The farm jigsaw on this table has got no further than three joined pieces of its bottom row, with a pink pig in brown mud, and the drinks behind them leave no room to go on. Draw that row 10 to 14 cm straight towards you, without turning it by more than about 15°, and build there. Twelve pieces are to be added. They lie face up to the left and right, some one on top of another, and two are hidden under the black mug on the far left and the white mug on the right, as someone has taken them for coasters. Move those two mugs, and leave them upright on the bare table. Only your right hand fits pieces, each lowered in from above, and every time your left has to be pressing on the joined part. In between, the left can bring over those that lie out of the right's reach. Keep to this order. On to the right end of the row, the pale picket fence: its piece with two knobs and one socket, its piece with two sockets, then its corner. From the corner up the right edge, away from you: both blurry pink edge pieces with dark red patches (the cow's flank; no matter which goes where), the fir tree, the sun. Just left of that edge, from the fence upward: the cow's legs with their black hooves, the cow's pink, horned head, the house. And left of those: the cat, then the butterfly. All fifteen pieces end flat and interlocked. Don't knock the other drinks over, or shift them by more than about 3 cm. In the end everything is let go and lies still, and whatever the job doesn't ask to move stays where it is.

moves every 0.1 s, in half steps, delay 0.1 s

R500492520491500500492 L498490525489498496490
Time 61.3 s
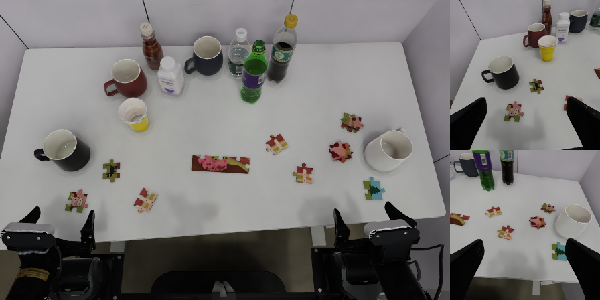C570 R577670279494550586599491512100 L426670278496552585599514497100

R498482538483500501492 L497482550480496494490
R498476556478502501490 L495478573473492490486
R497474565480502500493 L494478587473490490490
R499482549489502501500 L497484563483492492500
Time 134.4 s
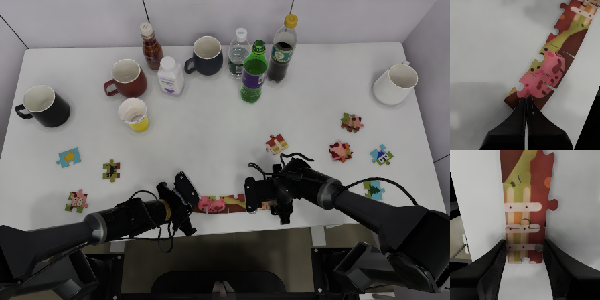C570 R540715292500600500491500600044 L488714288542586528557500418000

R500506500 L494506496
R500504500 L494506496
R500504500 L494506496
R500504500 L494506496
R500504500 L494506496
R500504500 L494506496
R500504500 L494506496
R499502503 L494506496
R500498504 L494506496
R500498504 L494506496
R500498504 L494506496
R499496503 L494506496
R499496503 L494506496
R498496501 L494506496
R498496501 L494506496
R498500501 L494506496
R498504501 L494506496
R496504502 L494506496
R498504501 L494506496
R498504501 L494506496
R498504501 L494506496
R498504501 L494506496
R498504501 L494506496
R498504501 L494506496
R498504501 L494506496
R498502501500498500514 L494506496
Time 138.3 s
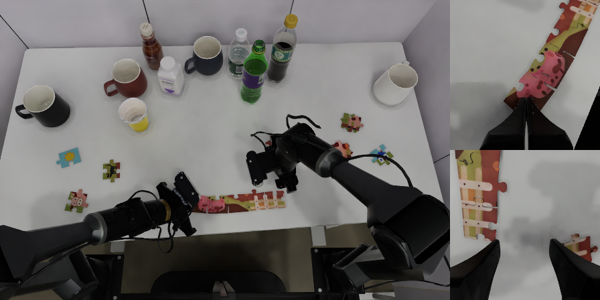C570 R542708312501600501472499596059 L488714288542586528557500418000

R507494552497480499500 L494506496
R505496548497480499507 L494506496
R504498547497482499507 L494506496
R505498548498482501500 L494506496
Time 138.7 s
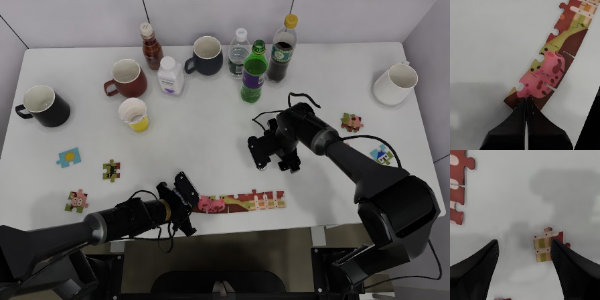C570 R543709323501600501460500592066 L488714288542586528557500418000

R504498542498484501500 L494506496
R505496533498486501500 L494506496
R501494517497492499500 L494506496
R501498511497494499500 L494506496
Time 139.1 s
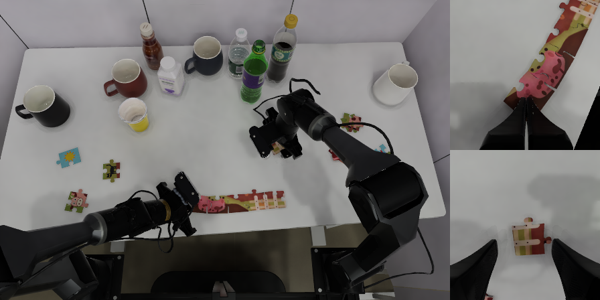C570 R544709330501600501453499588066 L488714288542586528557500418000

R501502506 L494506496
R502504508498496501500 L494506496
R500504509498496501500 L496506495
R499504512498494501500 L496506495
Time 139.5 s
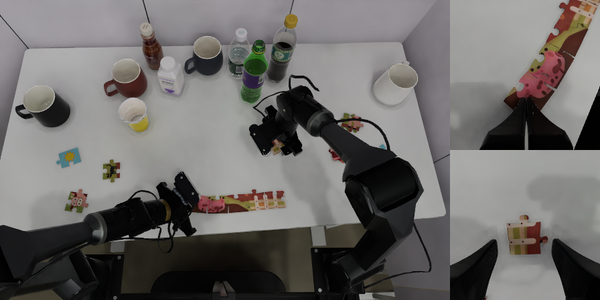C570 R544711332502600500451501587066 L488714288542586528557500418000

R500504513 L494506496
R498502510 L494506496
R498498505 L494506496
R496494502 L494506496
